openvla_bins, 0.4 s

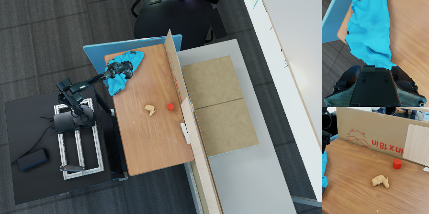R -188 -169 1299, -23 2 97, 72 68 16, 51. Camera 1364, 0 -24 -97

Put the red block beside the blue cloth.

161 147 128 120 138 136 255
